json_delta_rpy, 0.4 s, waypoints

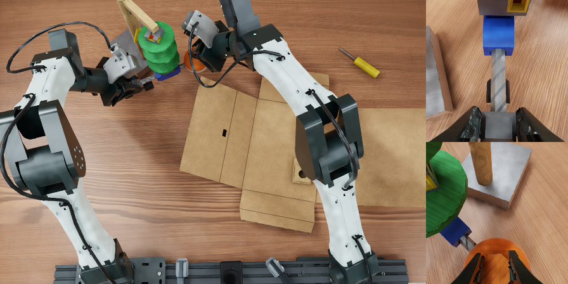R 520 80 112, 30 71 -63, 92 -39 0, 21. L 454 235 71, 26 -66 -71, -93 -38 1, 22. Camera 20 2 890, 32 4 -95, -1 -100 -5

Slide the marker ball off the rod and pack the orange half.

{"right": {"position": {"x": 12.1, "y": -36.0, "z": -4.6}, "rotation": {"roll": -0.7, "pitch": 0.5, "yaw": -0.2}, "grip": 0.00}, "left": {"position": {"x": -2.8, "y": 8.4, "z": 0.0}, "rotation": {"roll": 0.2, "pitch": 0.0, "yaw": 0.3}, "grip": 0.00}}
